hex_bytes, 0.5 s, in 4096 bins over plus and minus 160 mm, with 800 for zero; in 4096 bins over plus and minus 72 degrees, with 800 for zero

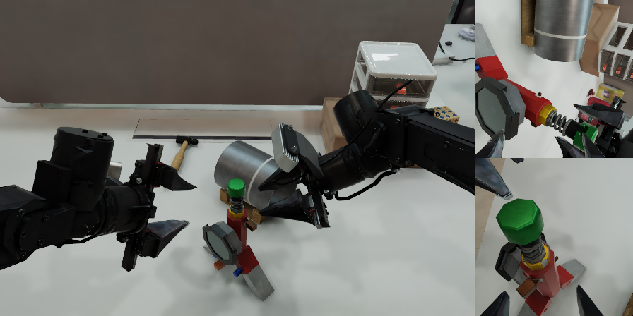R 47 434 428, -86 51 1, -1 -3 100, 49. L -77 411 393, 59 55 59, 25 -82 51, 55. Camera 606, 0 63 77, 100 0 0

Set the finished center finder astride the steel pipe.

8007FE7FD80080080073E8CE7957BB82A7EAC605F8
